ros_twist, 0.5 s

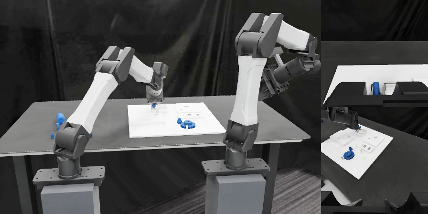R 239 -431 157, 67 46 -58, 57 -82 1, 48. L 566 -42 38, 87 1 -50, 1 -100 -1, 12. Camera -843 66 496, 94 -9 -32, -10 -100 0

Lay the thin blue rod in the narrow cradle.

right_twist: {linear: {x: 0.000, y: 0.000, z: 0.000}, angular: {x: 0.00, y: 0.00, z: 0.00}}
right_gripper: {position: 0.048}
left_twist: {linear: {x: 0.001, y: 0.002, z: 0.000}, angular: {x: 0.00, y: 0.00, z: 0.00}}
left_gripper: {position: 0.000}
